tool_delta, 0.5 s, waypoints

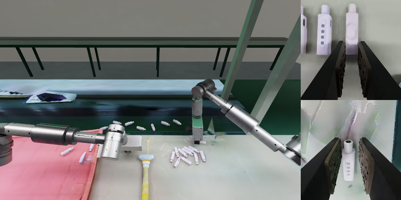R 248 600 516, 16 99 -4, 22 0 98, 19. L -110 596 453, -1 90 43, 100 1 0, 13. Base. Camera 615, 0 55 83, 100 0 0

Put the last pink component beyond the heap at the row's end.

R499500495500500500490 L500502496499500500507
